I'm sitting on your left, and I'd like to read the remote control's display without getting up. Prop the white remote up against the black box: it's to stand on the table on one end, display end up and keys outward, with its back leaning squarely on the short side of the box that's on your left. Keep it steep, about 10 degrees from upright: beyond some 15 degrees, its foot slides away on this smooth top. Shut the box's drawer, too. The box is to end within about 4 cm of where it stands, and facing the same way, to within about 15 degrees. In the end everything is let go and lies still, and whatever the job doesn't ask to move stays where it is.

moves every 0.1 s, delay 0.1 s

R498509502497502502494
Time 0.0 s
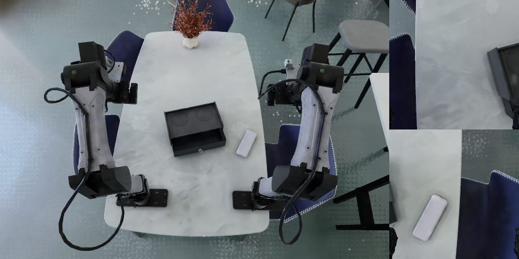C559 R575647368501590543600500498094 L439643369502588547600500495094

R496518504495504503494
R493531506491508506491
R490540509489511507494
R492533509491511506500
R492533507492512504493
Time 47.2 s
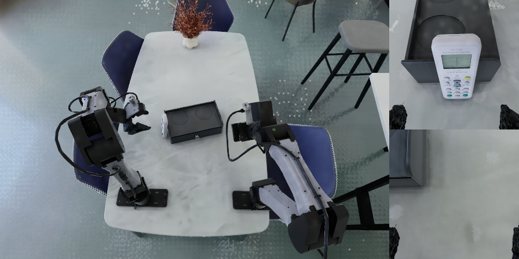C559 R549682360489583555598500520091 L452686372577561519521504402074

R498503491496496500500 L496505495496501502500
R498502491496496500500 L496504496496501501500
R498502491496497500500 L497503497497501501500
R499502491496497500500 L498502499
R499503491496497500500
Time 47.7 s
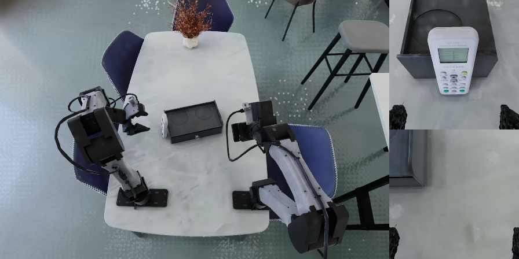C559 R549682360488583555598500521091 L451687371576562516520501402074

R499504491496497500500
R499503491496497500500
R499503491496497500500
R499503491496497500500
R498504491496497500500
R498504491496497500500
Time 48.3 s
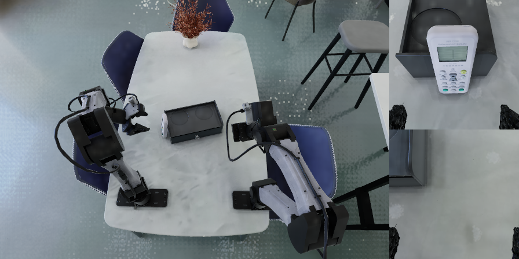C559 R549682360488583555598500521091 L451687371576563516520501402074

R499503492497498500500
R499502493497498500500
R499502494497498500500
R499502494498498500500
R499502494
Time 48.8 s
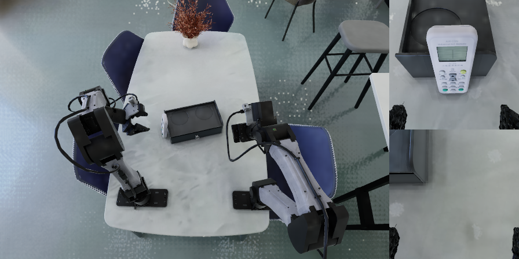C559 R549683359488583554598501522091 L451687371576563516520500402074

R499502494
R499502494
R499503495497498500500
R499503494497498500500
R499502495
R499502496
R499501496
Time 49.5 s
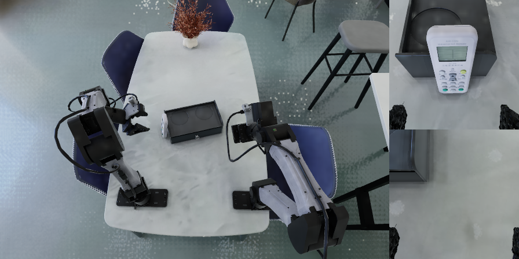C559 R549683358487584553597501522091 L451687371576563516520500402074

R499501497
R499501497
R499501497
R499501497
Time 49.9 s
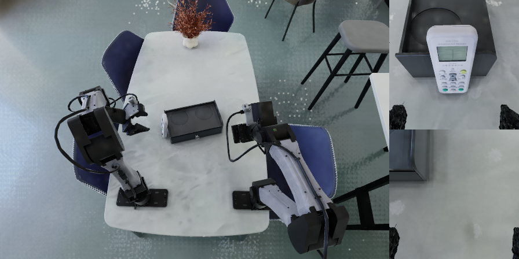C559 R549683358487584553597501522091 L451687371576563516520500402074

done
